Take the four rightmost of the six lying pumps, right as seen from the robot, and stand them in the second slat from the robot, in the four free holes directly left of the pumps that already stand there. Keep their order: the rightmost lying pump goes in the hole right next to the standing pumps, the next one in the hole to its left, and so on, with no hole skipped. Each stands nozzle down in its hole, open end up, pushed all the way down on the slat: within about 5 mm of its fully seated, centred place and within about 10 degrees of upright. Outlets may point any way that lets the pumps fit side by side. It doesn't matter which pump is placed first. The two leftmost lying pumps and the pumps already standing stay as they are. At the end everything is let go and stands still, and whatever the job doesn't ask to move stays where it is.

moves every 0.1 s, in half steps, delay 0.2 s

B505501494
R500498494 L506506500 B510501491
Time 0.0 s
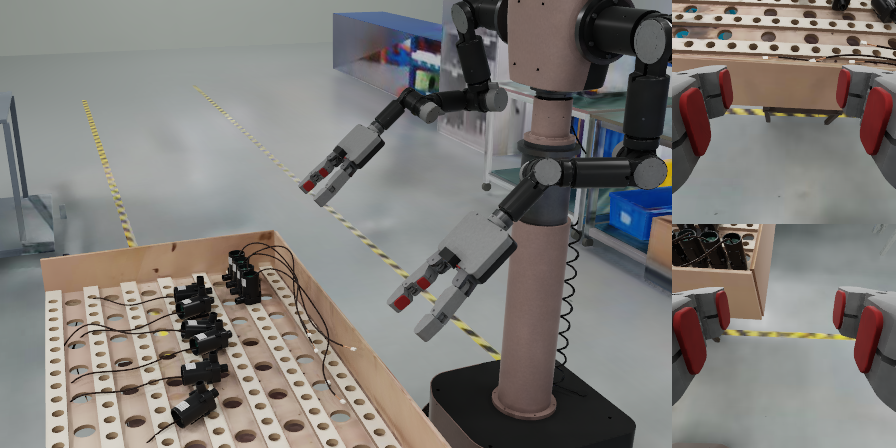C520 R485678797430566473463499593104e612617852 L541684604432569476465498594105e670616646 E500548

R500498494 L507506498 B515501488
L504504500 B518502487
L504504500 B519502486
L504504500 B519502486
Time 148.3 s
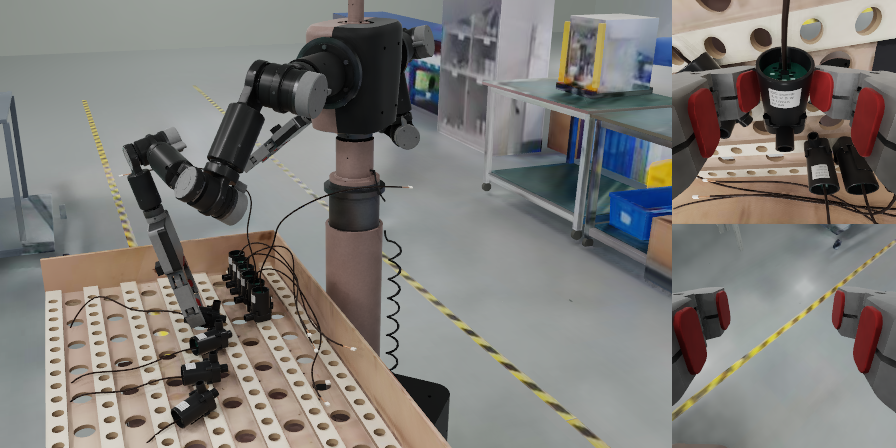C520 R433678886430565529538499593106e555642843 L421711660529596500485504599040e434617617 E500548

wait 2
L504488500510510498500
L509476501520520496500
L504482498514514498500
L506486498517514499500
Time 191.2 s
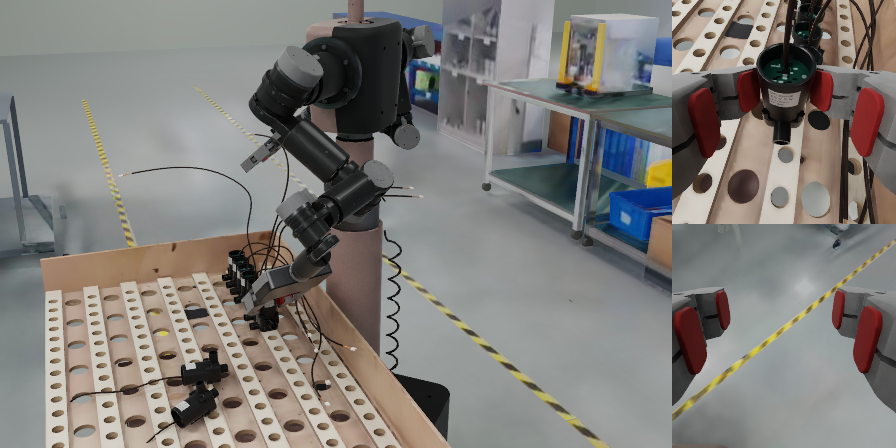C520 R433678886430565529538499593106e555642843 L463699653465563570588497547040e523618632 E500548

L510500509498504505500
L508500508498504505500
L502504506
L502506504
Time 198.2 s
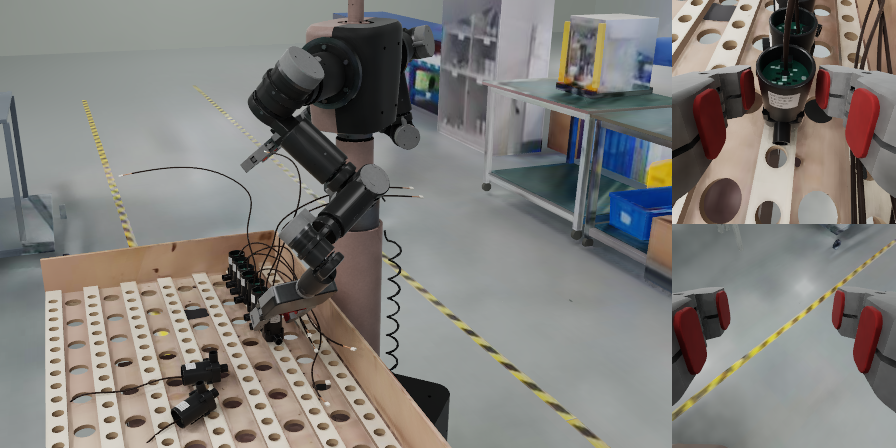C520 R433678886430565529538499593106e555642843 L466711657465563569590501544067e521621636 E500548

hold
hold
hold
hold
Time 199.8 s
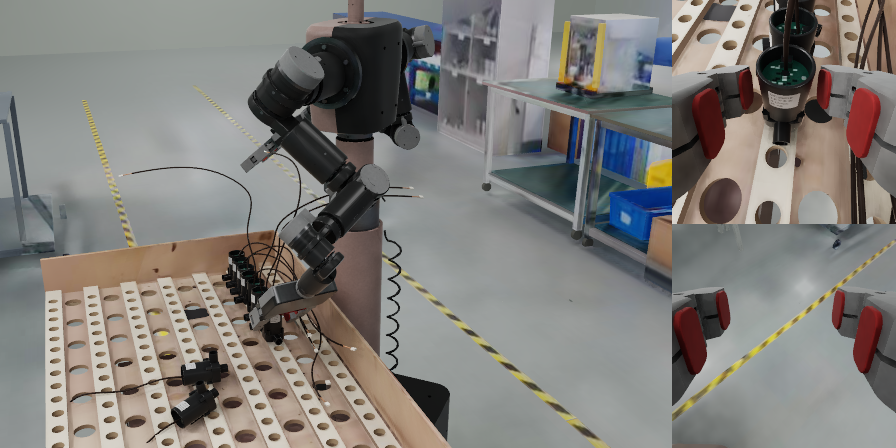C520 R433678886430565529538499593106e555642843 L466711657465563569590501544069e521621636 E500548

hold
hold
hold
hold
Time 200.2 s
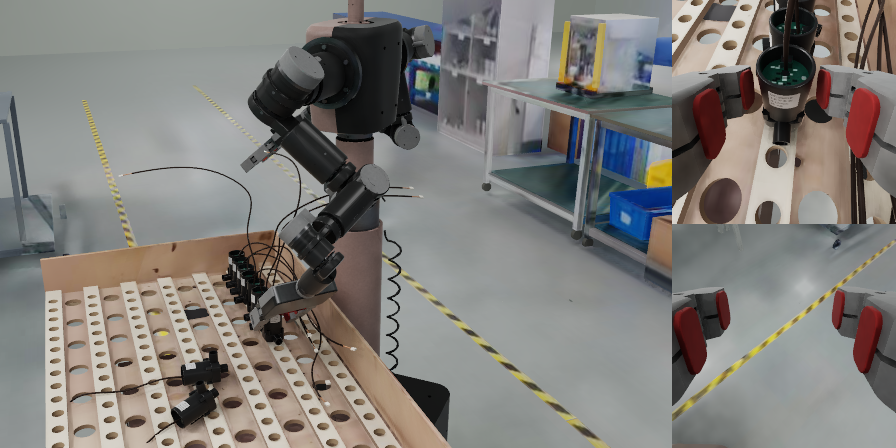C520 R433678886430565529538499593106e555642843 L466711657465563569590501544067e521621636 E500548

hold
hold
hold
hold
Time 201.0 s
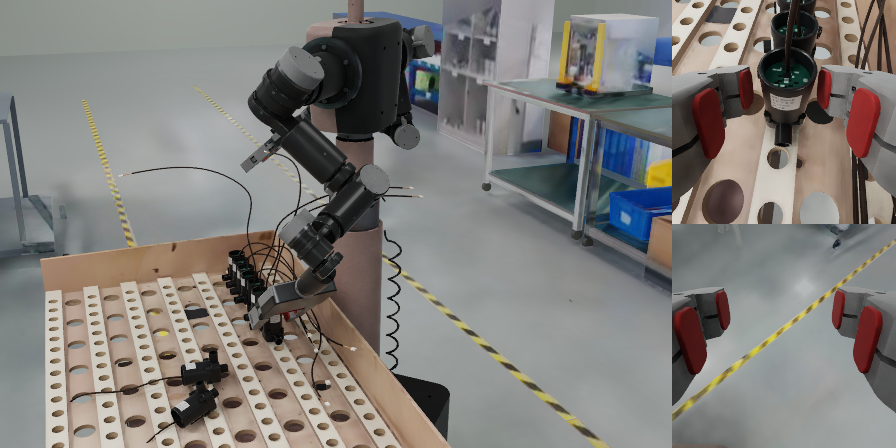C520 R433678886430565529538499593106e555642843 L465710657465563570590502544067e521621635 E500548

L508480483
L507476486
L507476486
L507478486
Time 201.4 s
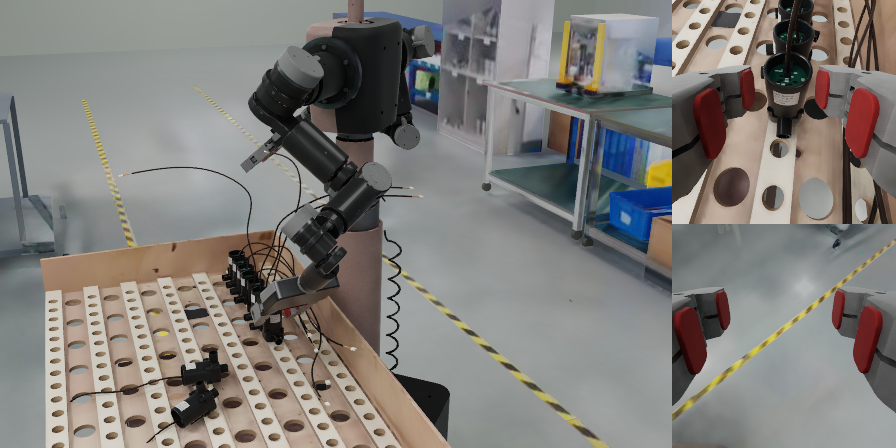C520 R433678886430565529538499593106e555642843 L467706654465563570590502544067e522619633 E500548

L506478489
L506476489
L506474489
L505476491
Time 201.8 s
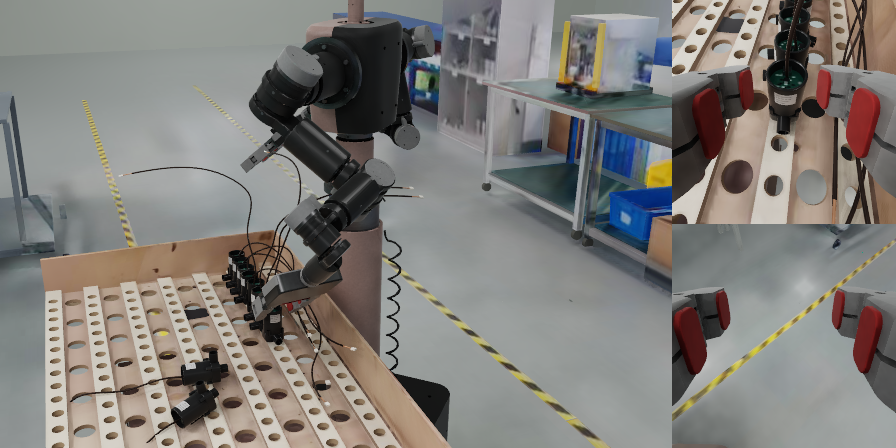C520 R433678886430565529538499593106e555642843 L468701651465563570590502544069e524617632 E500548

L503476492
L503472492
L506472493
L504476494
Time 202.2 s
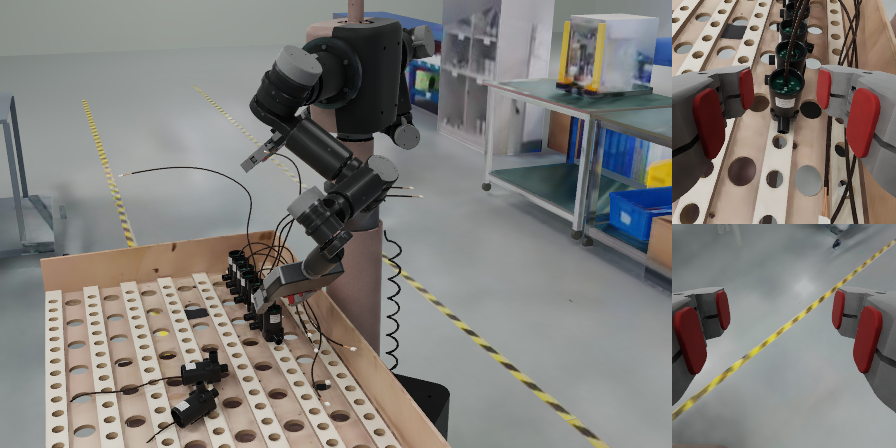C520 R433678886430565529538499593106e555642843 L469695650465563570590502544067e525614631 E500548

L502486495
L501496497
hold
hold
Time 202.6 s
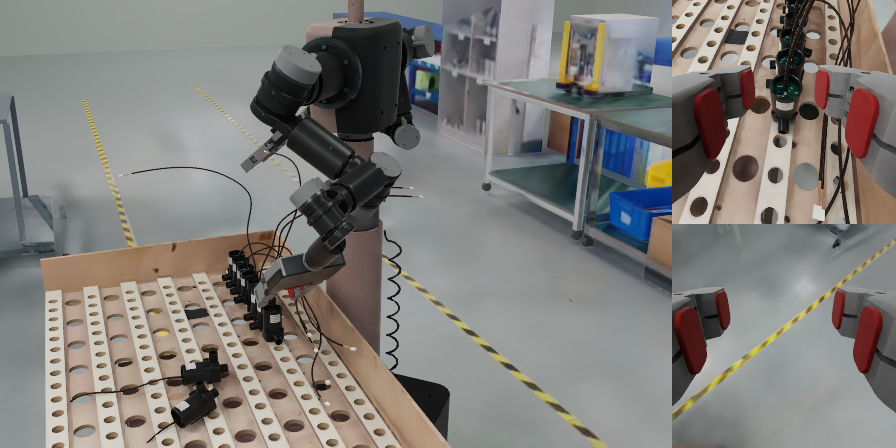C520 R433678886430565529538499593106e555642843 L470691648465563569590502544067e527613630 E500548

hold
hold
hold
hold
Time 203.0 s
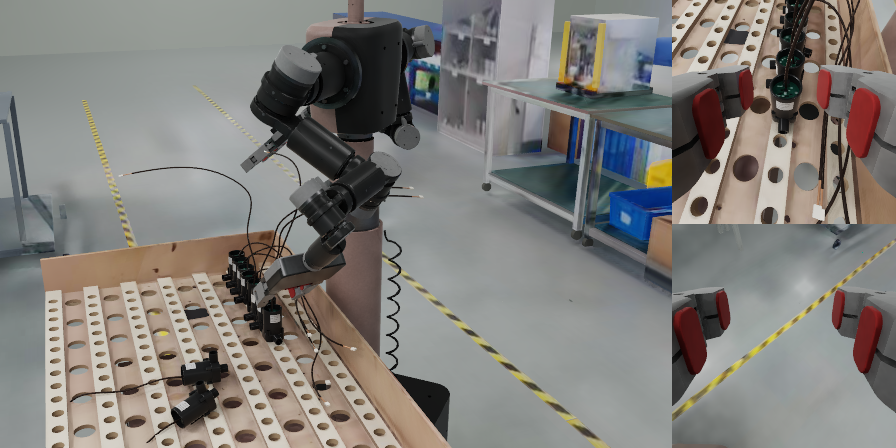C520 R433678886430565529538499593106e555642843 L470691648465563569590502544069e527613630 E500548

hold
hold
hold
hold
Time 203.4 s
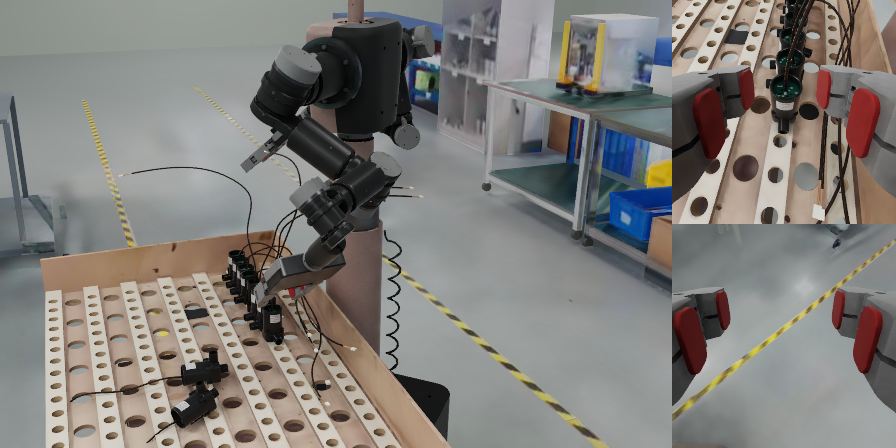C520 R433678886430565529538499593106e555642843 L470691648465563569590502544067e527613630 E500548

hold
hold
hold
hold
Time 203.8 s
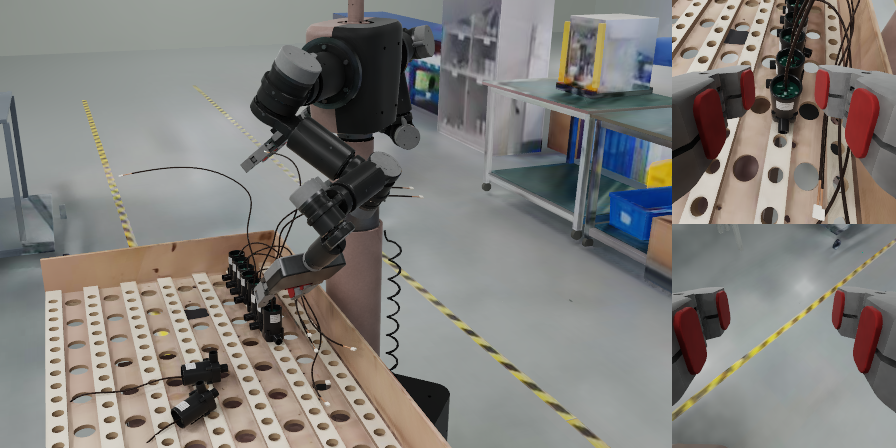C520 R433678886430565529538499593106e555642843 L470691648465563569590502544067e527613630 E500548

hold
hold
hold
hold
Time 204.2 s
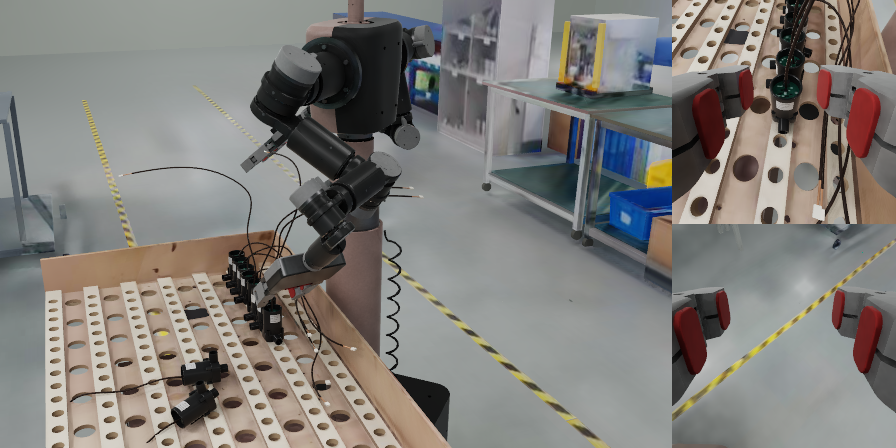C520 R433678886430565529538499593106e555642843 L470691648465563569590502544068e527613630 E500548

hold
hold
hold
hold
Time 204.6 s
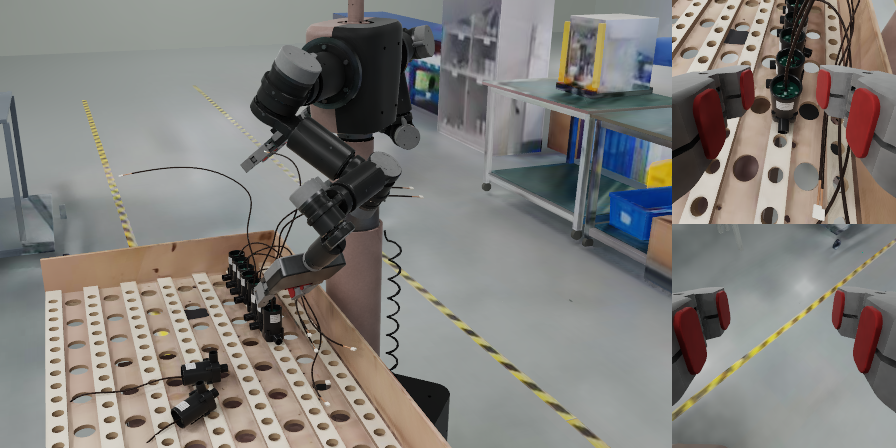C520 R433678886430565529538499593106e555642843 L470691648465563569590502544067e527613630 E500548

hold
hold
hold
hold
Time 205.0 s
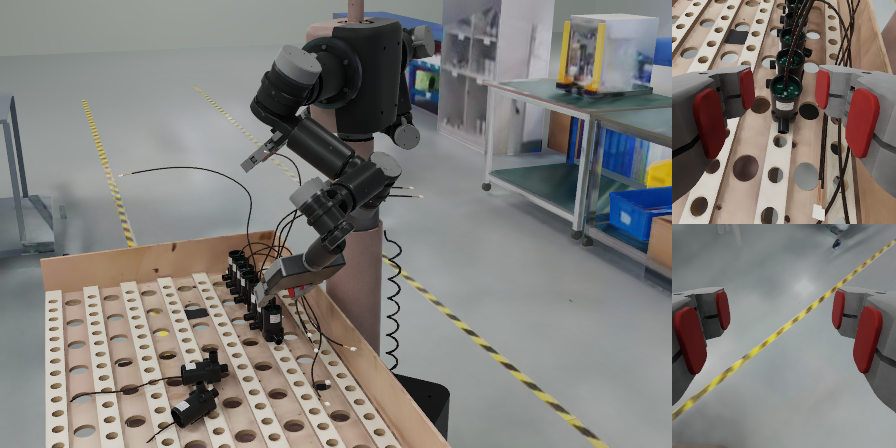C520 R433678886430565529538499593106e555642843 L470691648465563569590502544068e527613630 E500548

hold
hold
hold
hold
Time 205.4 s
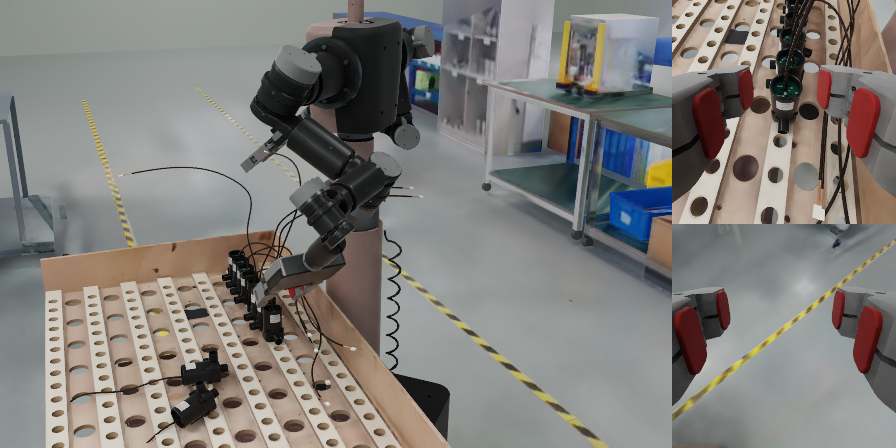C520 R433678886430565529538499593106e555642843 L470691648465563569590502544068e527613630 E500548

hold
hold
hold
hold
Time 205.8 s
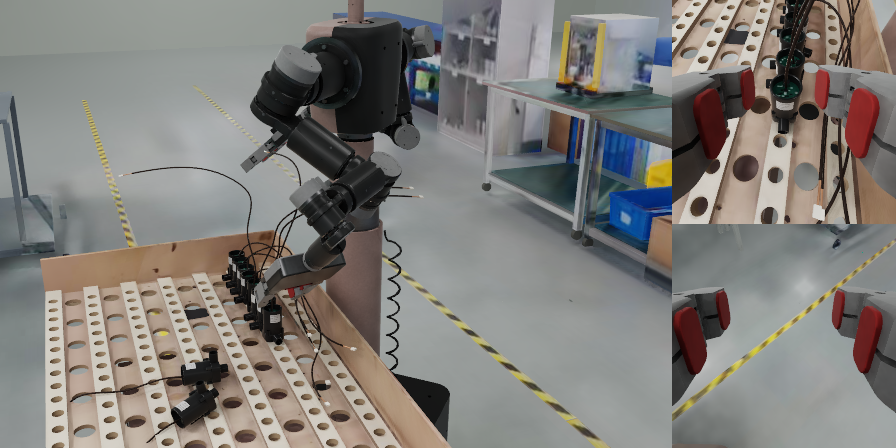C520 R433678886430565529538499593106e555642843 L470691648465563569590502544067e527613630 E500548

hold
hold
hold
hold
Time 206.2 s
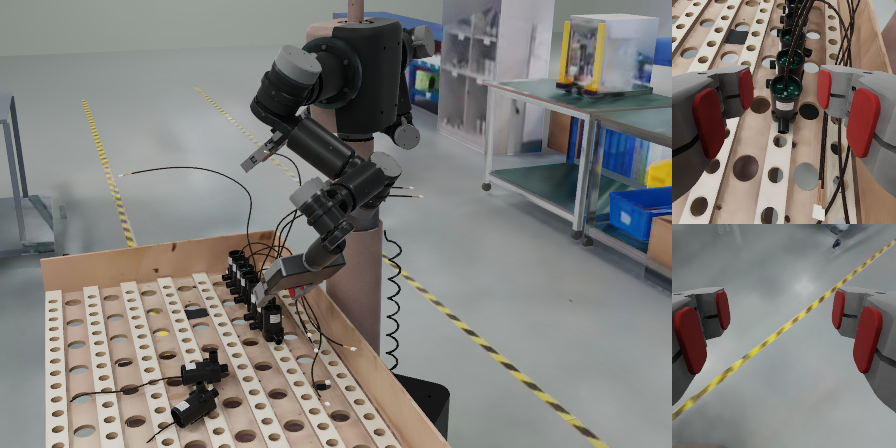C520 R433678886430565529538499593106e555642843 L470691648465563569590502544069e527613630 E500548

hold
hold
hold
hold
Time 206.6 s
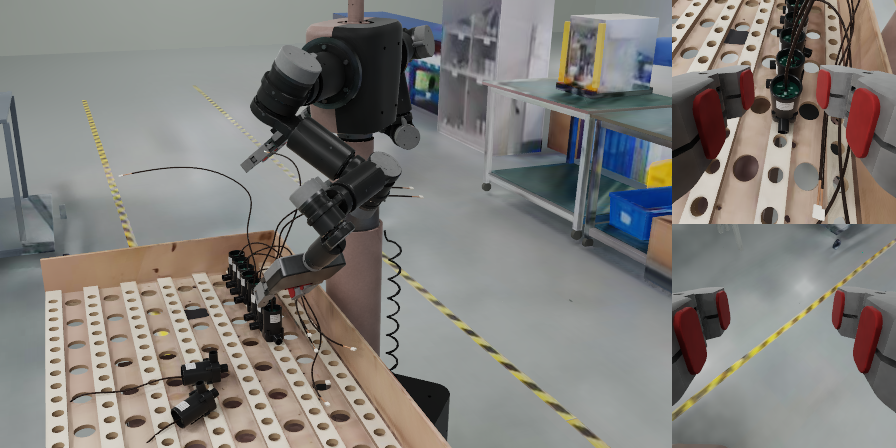C520 R433678886430565529538499593106e555642843 L470691648465563569590502544067e527613630 E500548

hold
hold
hold
hold
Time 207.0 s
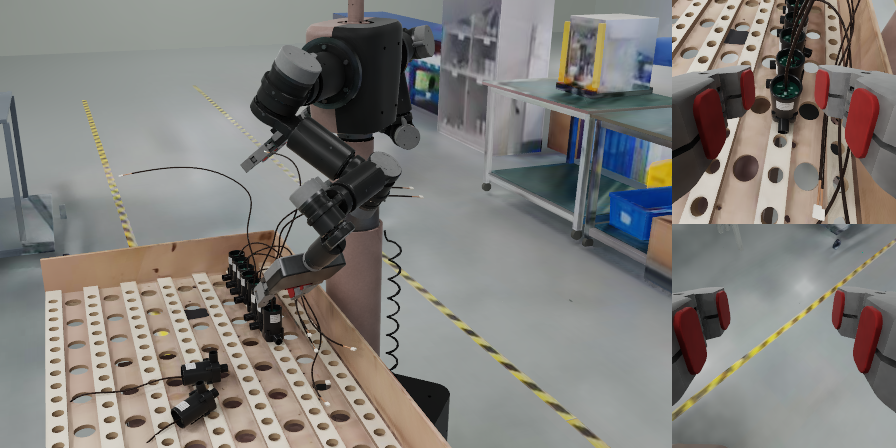C520 R433678886430565529538499593106e555642843 L470691648465563569590502544067e527613630 E500548

hold
hold
hold
hold
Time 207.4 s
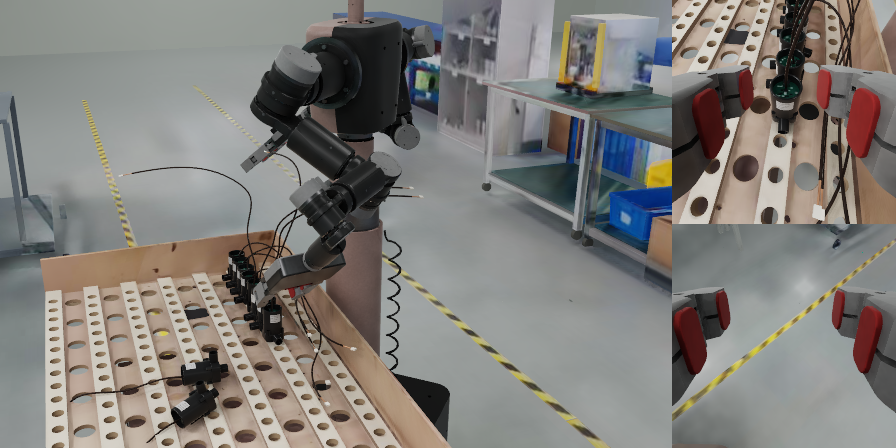C520 R433678886430565529538499593106e555642843 L470691648465563569590502544068e527613630 E500548

hold
hold
hold
hold
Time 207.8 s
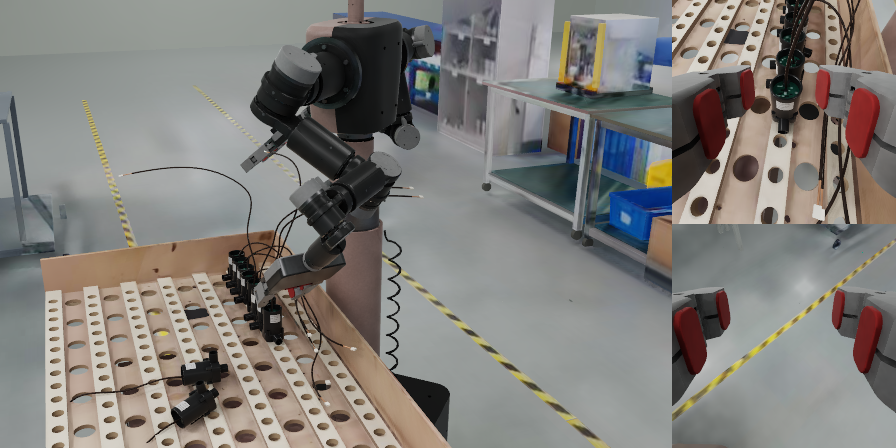C520 R433678886430565529538499593106e555642843 L470691648465563569590502544067e527613630 E500548

hold
hold
hold
hold
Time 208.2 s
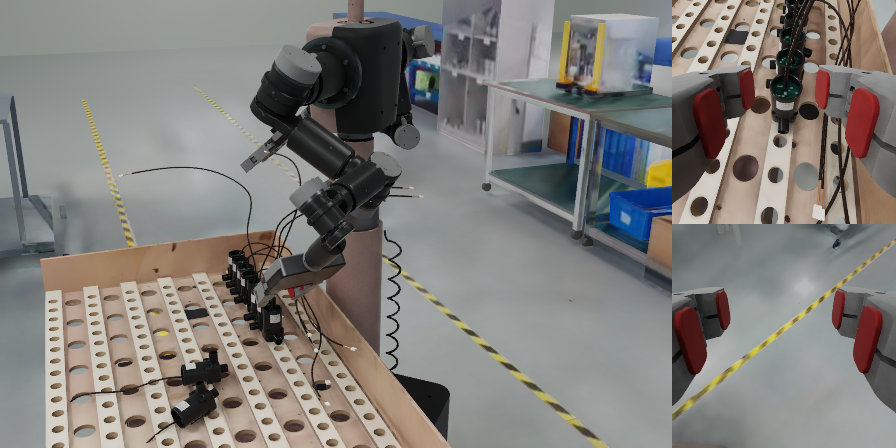C520 R433678886430565529538499593106e555642843 L470691648465563569590502544068e527613630 E500548

hold
hold
hold
hold
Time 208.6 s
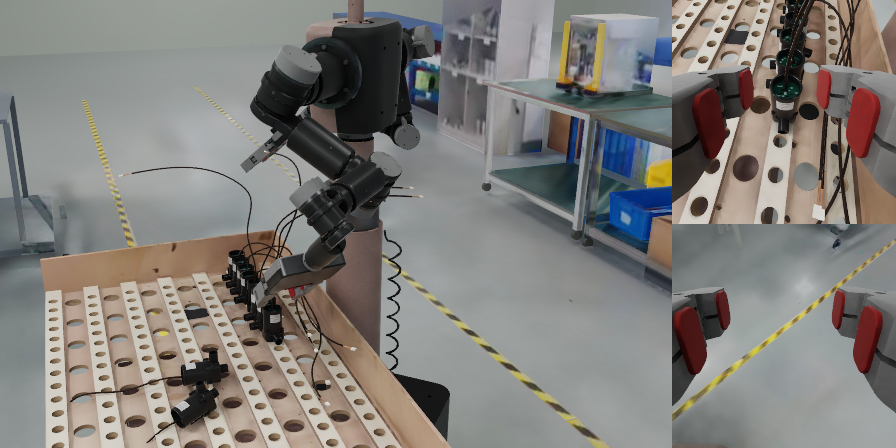C520 R433678886430565529538499593106e555642843 L470691648465563569590502544067e527613630 E500548

hold
hold
hold
hold
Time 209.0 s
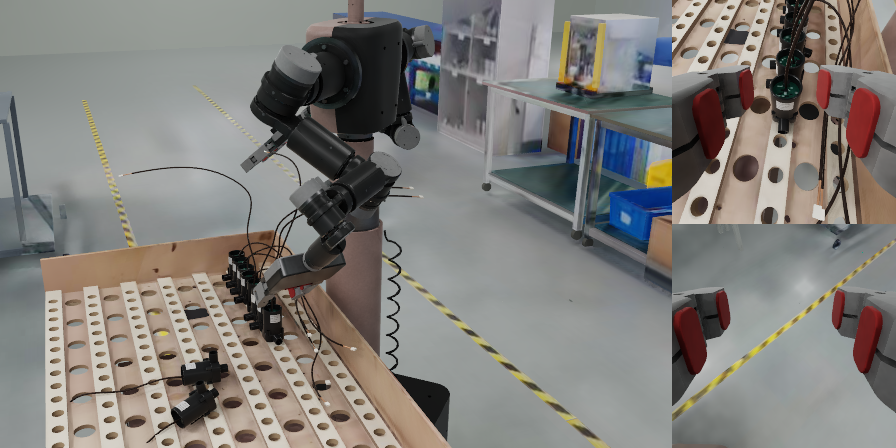C520 R433678886430565529538499593106e555642843 L470691648465563569590502544069e527613630 E500548

done
